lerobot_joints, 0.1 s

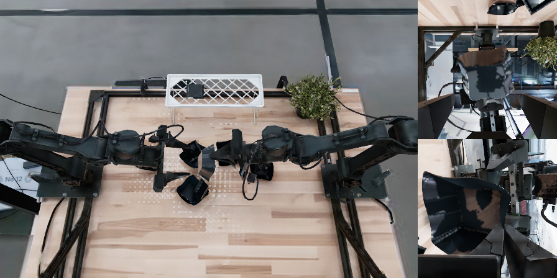R joints 0 78 45 26 -1 -83, 2 -4 256, -1 98 -19, 11 19 97, 1. L joints -1 65 34 16 -2 1, -5 75 239, 1 -97 -25, 100 1 0, 79. Camera -303 10 1049, 41 0 -91, 0 -100 0
{"right_j1.pos": 0.0, "right_j2.pos": 78.3, "right_j3.pos": 44.6, "right_j4.pos": 25.7, "right_j5.pos": -1.4, "right_j6.pos": -83.4, "right_grip.pos": 1, "left_j1.pos": -1.3, "left_j2.pos": 64.6, "left_j3.pos": 34.1, "left_j4.pos": 15.9, "left_j5.pos": -2.3, "left_j6.pos": 0.6, "left_grip.pos": 98}

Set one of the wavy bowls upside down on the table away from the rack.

{"right_j1.pos": 0.0, "right_j2.pos": 78.3, "right_j3.pos": 44.6, "right_j4.pos": 25.8, "right_j5.pos": -1.4, "right_j6.pos": -83.4, "right_grip.pos": 0, "left_j1.pos": -1.3, "left_j2.pos": 68.3, "left_j3.pos": 35.4, "left_j4.pos": 18.6, "left_j5.pos": -2.3, "left_j6.pos": 0.6, "left_grip.pos": 100}
